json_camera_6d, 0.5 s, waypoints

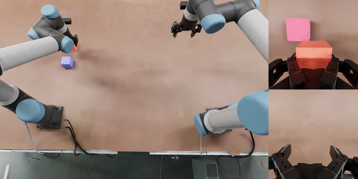R 266 -293 908, 2 31 95, 100 -1 -1, 85. L -420 -297 1104, 1 32 95, 100 0 -1, 54. Camera 1060, -1 -32 -95
{"right": {"position": [0.266, -0.293, 0.908], "rotation": [-0.002, -0.949, 0.315, 1.000, -0.007, -0.014], "gripper": 0.085}, "left": {"position": [-0.420, -0.297, 1.104], "rotation": [0.001, -0.947, 0.320, 1.000, -0.001, -0.007], "gripper": 0.054}}

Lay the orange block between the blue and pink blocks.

{"right": {"position": [0.267, -0.293, 0.908], "rotation": [0.007, -0.948, 0.319, 1.000, 0.001, -0.019], "gripper": 0.085}, "left": {"position": [-0.463, -0.281, 1.101], "rotation": [-0.001, -0.951, 0.310, 1.000, -0.005, -0.011], "gripper": 0.015}}
